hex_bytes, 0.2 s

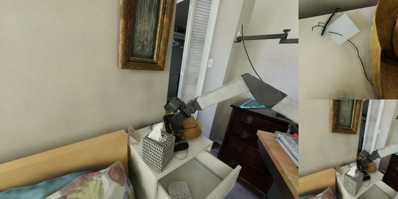R 152 428 612, -29 79 54, 91 6 40, 56. Camera 482, 1 33 94, 100 -5 0

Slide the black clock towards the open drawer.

7DF8467CB7BD80D8793D0
